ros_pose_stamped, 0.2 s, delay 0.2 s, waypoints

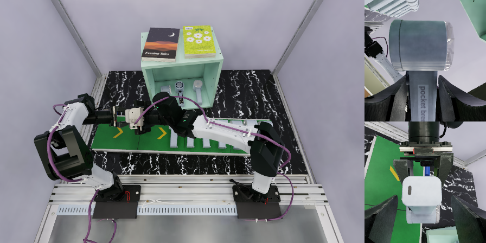R 251 211 264, 17 95 -25, 82 1 57, 67. L 281 228 217, 30 -86 -42, 83 2 56, 37. Camera -117 8 853, 51 1 -86, 1 -100 -1
right_pose: {position: {x: 0.2514, y: 0.2108, z: 0.2637}, orientation: {x: -0.419, y: -0.672, z: -0.566, w: 0.229}}
right_gripper: {position: 0.0675}
left_pose: {position: {x: 0.2811, y: 0.2283, z: 0.2168}, orientation: {x: 0.684, y: 0.491, z: -0.153, w: 0.517}}
left_gripper: {position: 0.0374}

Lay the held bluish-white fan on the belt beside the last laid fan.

right_pose: {position: {x: 0.2485, y: 0.2172, z: 0.2649}, orientation: {x: -0.426, y: -0.673, z: -0.557, w: 0.235}}
right_gripper: {position: 0.0137}
left_pose: {position: {x: 0.2811, y: 0.2283, z: 0.2167}, orientation: {x: 0.684, y: 0.491, z: -0.153, w: 0.517}}
left_gripper: {position: 0.0000}
